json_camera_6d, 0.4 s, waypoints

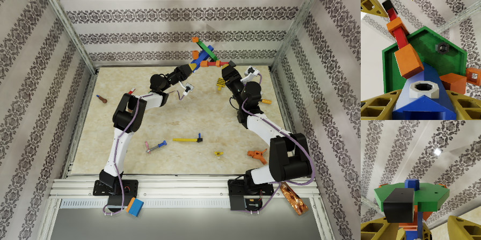R 202 -218 861, -34 -86 37, 48 18 86, 47. L 60 -252 920, 85 -47 -23, 13 -24 96, 38. Camera 966, -2 -49 -87
{"right": {"position": [0.202, -0.218, 0.861], "rotation": [0.808, -0.473, -0.352, 0.478, 0.176, 0.861], "gripper": 0.047}, "left": {"position": [0.060, -0.252, 0.920], "rotation": [0.507, 0.849, 0.146, 0.130, -0.243, 0.961], "gripper": 0.038}}

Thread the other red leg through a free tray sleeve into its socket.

{"right": {"position": [0.266, -0.158, 0.858], "rotation": [0.675, -0.619, -0.403, 0.633, 0.204, 0.747], "gripper": 0.047}, "left": {"position": [0.060, -0.252, 0.926], "rotation": [0.510, 0.850, 0.134, 0.122, -0.226, 0.967], "gripper": 0.000}}
